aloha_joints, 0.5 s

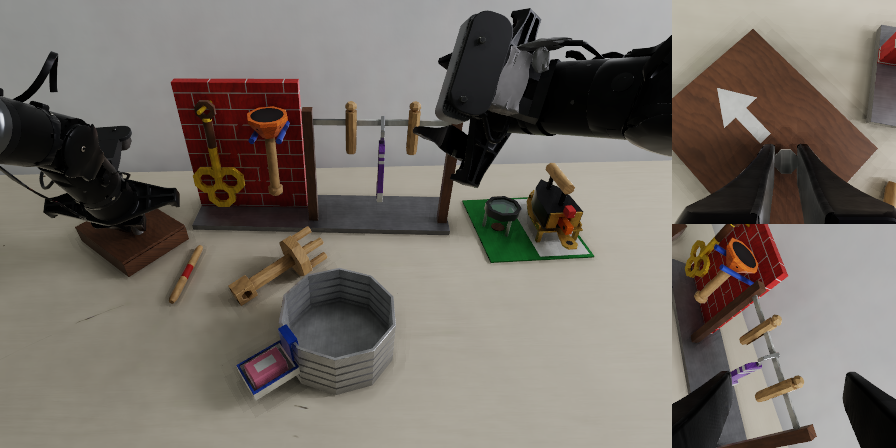R joints 10 99 -58 -62 -27 -1, 460 -127 256, 78 54 -31, 55 -36 75, 70. L joints -6 127 -85 12 24 -22, 524 279 51, 50 6 -86, 11 -99 0, 14. Camera 5 -20 452, 78 1 -62, 0 -100 -2
[-0.097, 2.210, -1.487, 0.218, 0.423, -0.377, 0.14, 0.173, 1.728, -1.017, -1.077, -0.465, -0.023, 0.70]

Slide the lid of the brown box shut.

[-0.094, 2.210, -1.491, 0.199, 0.433, -0.359, 0.38, 0.173, 1.728, -1.017, -1.077, -0.465, -0.023, 0.71]
